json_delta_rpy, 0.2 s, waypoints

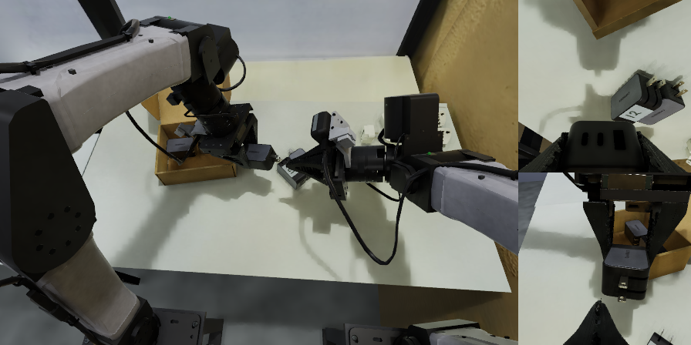R 276 -23 151, 12 94 -32, 99 -14 -5, 0. L 315 62 112, -12 -40 -91, 95 -30 0, 40. Camera 38 -1 567, 47 8 -88, 7 -100 -5

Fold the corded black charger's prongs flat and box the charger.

{"right": {"position": {"x": -7.0, "y": 3.5, "z": -5.7}, "rotation": {"roll": 1.0, "pitch": 2.4, "yaw": 1.5}}, "left": {"position": {"x": -3.1, "y": 0.7, "z": -2.3}, "rotation": {"roll": 0.1, "pitch": 1.0, "yaw": 0.1}, "grip": 0.30}}
